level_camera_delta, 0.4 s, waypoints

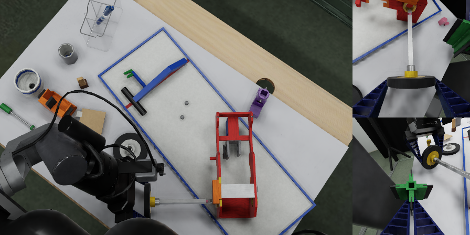R 50 1105 -44, -88 36 31, 43 34 84, 8. L -68 1137 88, 58 77 -26, 1 -32 -95, 84. Camera 1197, 0 97 24, 100 0 0

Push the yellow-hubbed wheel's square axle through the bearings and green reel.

R510501493478521519492 L500500500500500500460
